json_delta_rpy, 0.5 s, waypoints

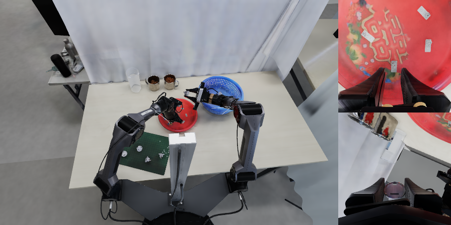R 469 -110 165, 48 85 -20, -82 36 -44, 33. L 373 -13 44, 16 -14 -98, -64 -77 0, 26. Camera -161 35 972, 53 -3 -85, -6 -100 0

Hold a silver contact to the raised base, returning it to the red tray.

{"right": {"rotation": {"roll": -0.1, "pitch": 0.0, "yaw": 0.0}, "grip": 0.00}, "left": {"position": {"x": 2.2, "y": -2.6, "z": -24.9}, "rotation": {"roll": 0.0, "pitch": 0.6, "yaw": -0.5}, "grip": 0.25}}
